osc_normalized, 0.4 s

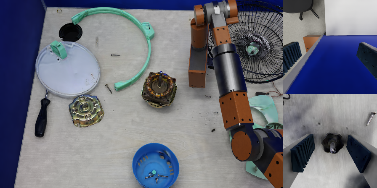R 570 -141 22, -1 -15 -99, -99 11 -1, 49. L 260 461 443, 0 1 -100, 100 -2 0, 88. Camera 62 20 955, 43 1 -90, 3 -100 0

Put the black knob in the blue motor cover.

[-0.009, -0.004, -0.024, -0.001, 0.012, -0.010, 1.00, 0.000, 0.000, 0.000, 0.000, 0.000, 0.000, -1.00]
